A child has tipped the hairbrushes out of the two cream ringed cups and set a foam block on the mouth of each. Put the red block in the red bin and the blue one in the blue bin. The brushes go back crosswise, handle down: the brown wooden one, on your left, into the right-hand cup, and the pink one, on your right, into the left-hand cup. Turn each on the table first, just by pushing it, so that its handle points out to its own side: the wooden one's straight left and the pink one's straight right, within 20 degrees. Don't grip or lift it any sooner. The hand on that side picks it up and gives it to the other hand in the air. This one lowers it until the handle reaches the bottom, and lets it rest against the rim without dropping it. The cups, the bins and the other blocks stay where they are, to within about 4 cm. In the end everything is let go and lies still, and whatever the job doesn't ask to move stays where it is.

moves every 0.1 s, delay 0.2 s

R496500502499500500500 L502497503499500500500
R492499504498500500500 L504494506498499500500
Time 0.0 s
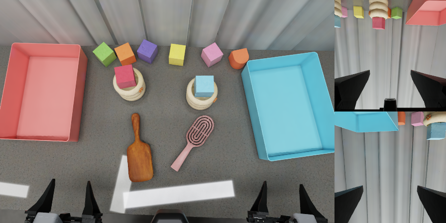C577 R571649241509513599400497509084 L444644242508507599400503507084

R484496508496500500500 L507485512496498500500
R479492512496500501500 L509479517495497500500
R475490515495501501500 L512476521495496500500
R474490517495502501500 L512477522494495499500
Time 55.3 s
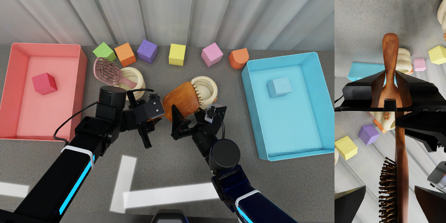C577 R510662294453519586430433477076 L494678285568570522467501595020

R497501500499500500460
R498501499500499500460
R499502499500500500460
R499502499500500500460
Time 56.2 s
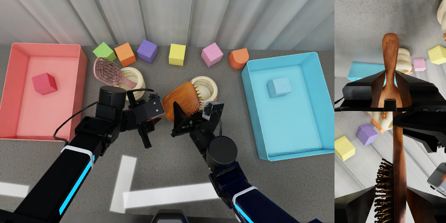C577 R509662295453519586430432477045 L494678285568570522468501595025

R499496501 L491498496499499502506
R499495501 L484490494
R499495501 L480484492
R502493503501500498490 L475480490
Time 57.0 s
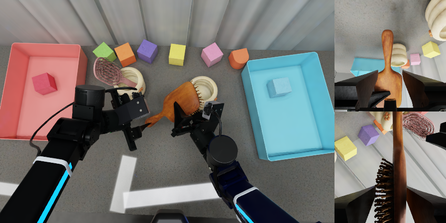C577 R510661295454521586427435477045 L483665282568569524467500594050

R525480516502507487490 L471481491
R526480516502507486490 L472483491
R526479516502506486490 L474484490
R526480516502506486490 L481489491
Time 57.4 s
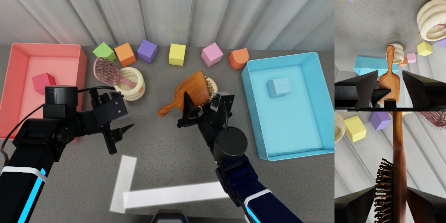C577 R520652302466524591416449482045 L471656280568569524466500594050

R526480516502507486490 L486493493
R526484515502507486490 L493498495
R524488514502506488490 L497501496
R520493511501504491490 L500502496
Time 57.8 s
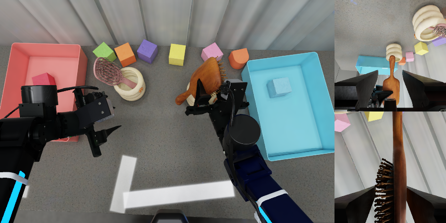C577 R528645307476525594408463486045 L467652279568569524467500594050

R516495509501503493490 L500502497
R514498508500503494490 L500503497
R513499508500503495490 L500503497
R511500507500502495490 L499503498
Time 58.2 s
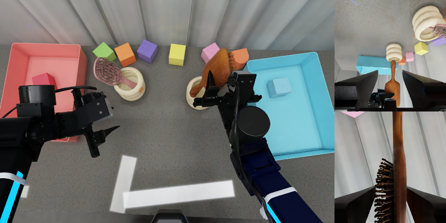C577 R534643311483526595404473490045 L467652278568569523467501594050

R509501506500502496490 L499502498
R506500504500502497490 L499502499
R507500504 L499502500
R508500505501502498490
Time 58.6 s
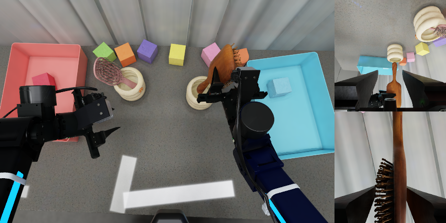C577 R537643312486526595403477492045 L467652278568570523467501595050

R509500506501502497490
R506499504
R503497503
R502498502
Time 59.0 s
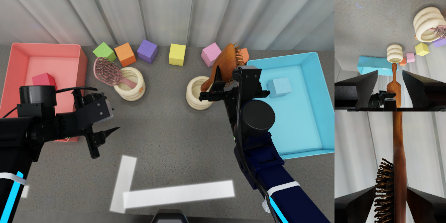C577 R539643314488526596402480493045 L467653278568570523467501594050

R502498502
R502498502
R501498502
R501499501
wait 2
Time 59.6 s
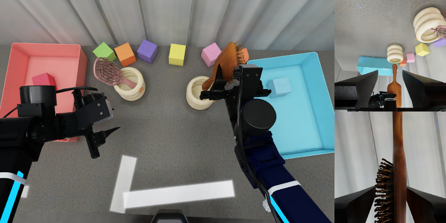C577 R539643314488526596402480493045 L466653278568570523467501594050

R501504500
R502509500500500502490
R503519500500499503490
R503528499499499504490
R502533499499498506490
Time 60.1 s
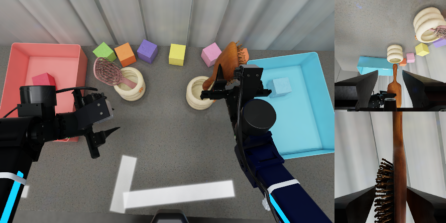C577 R541647314489525596402479494045 L466653278568570523467501594050

R502533499500498508490
R504532499501498510490
R504530499500499511490
R504528500500499512490
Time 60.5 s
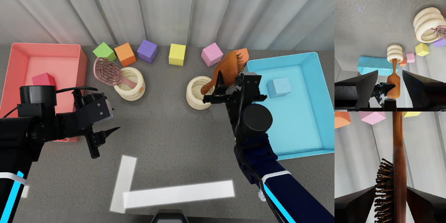C577 R543660314486525596405470493045 L466653278568570523467501594050

R504527499500499513490
R505526499500499513490
R505523499499499513490
R503518498499499511490
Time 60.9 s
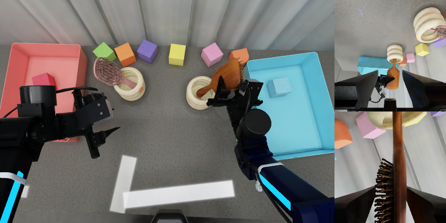C577 R545670315483523596409458494045 L466653278568570523467501594050

R502516498500499510490
R500514498500499508490
R500512498499499506490
R499507498499499503490
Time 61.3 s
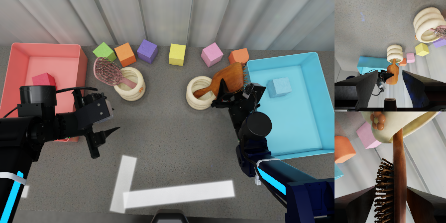C577 R547677315481521596415447495045 L466653278568570523467501594050

R498505498
R498503498
R498502498
R499502498500499501537
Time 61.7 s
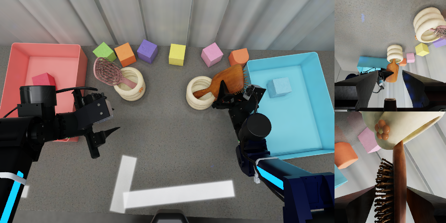C577 R547678315480521596416446495045 L466653278568570523467501594050

R498502498500499501537
R498502498499499501532
R498505498498499501513
R503500490
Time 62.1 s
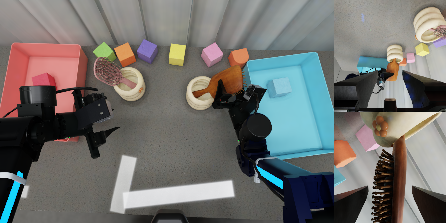C577 R547677315480519596417445493078 L466653278568570523467501594050

R508492482
R516480473
R519472468
R520471464
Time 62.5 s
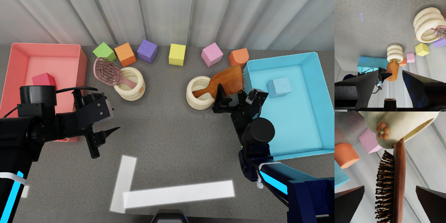C577 R551673307479521596417444494080 L466653278568570523467501594050

R520471464
R516477470
R513483475
R506493485
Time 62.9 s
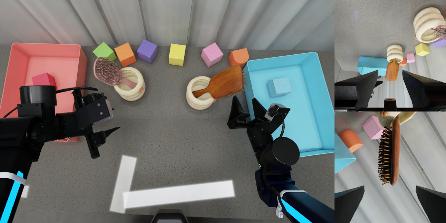C577 R557663296480520596418444494080 L466653278568570523467501594050

R502498494
hold
hold
hold
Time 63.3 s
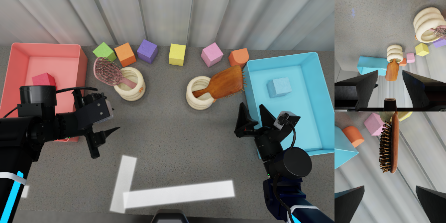C577 R559661293479520596418444494080 L466653278568570523467501594050

hold
hold
hold
hold
hold
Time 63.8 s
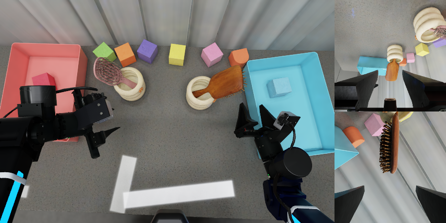C577 R559662292479521596417444494080 L466653278568570523467501594050

hold
hold
hold
hold
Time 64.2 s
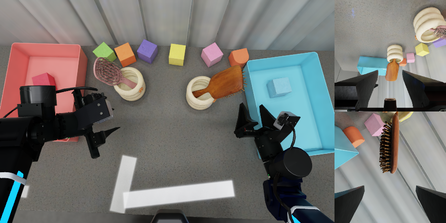C577 R559661292479521596417444494080 L466653278568570523467501594050

hold
hold
hold
hold
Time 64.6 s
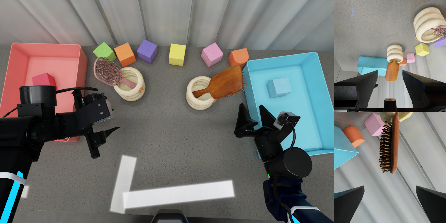C577 R559661292479521596417444494080 L466653278568570523467501594050

done
